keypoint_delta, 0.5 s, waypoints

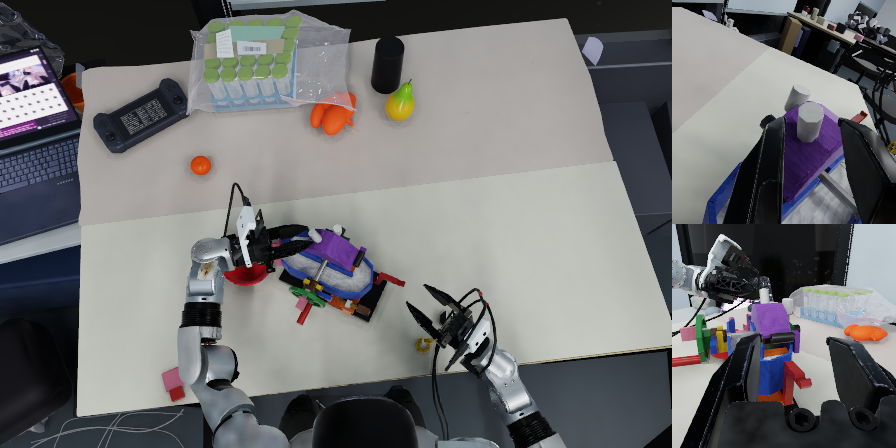R 139 851 191, -74 -16 65, 66 -2 75, 38. L -62 853 304, 96 4 26, 26 -35 -90, 28. Camera 1021, -1 93 36, 100 1 0

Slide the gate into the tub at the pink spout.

R483489499480473412440462421 L421519386496498545461488564
